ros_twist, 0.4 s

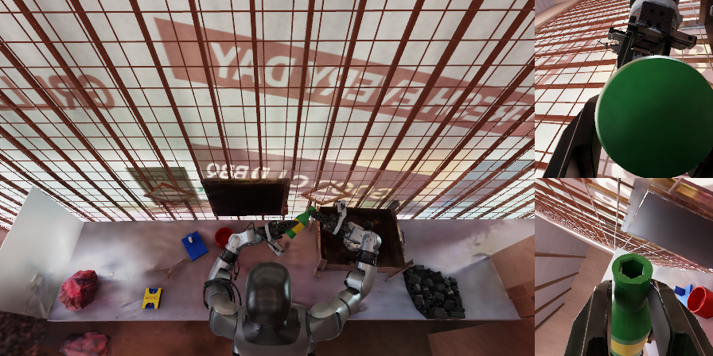R 346 -120 291, 38 91 17, 42 -1 -91, 22. L 312 -74 273, 22 -94 24, 25 -19 -95, 43. Camera -89 0 1191, 54 3 -84, 4 -100 -2

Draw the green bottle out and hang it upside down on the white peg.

right_twist: {linear: {x: 0.000, y: -0.001, z: 0.001}, angular: {x: 0.01, y: 0.00, z: 0.00}}
right_gripper: {position: 0.050}
left_twist: {linear: {x: -0.001, y: -0.001, z: -0.002}, angular: {x: 0.02, y: 0.00, z: 0.00}}
left_gripper: {position: 0.000}
